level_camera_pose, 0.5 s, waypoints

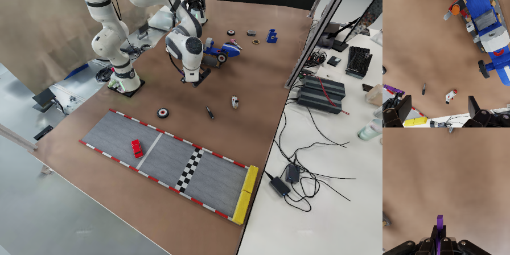R -26 698 816, -9 89 46, -68 28 -68, 8. L 25 517 1159, 20 86 -46, 83 9 54, 84. Camera 869, -1 83 56, 100 2 0
R494674454491589546432528432008 L506629540520586454583509554084

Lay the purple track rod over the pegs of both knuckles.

R502668470485581557452545425000 L506629537519587454583510554084
